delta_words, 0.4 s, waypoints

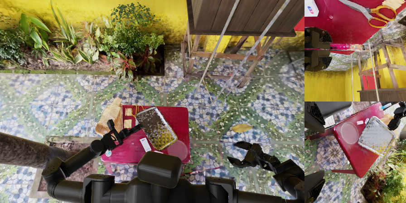R 480 1154 268, -60 67 44, 59 0 80, 82. L -66 1242 446, 73 41 54, 42 -90 12, 2. Camera 1398, 1 89 46, 100 -1 0

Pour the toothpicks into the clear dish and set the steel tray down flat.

R right 0 tipaway 0 close 1 L left 8 up 20 near 20 tipaway 10 cw 11 tipleft 2 close 2
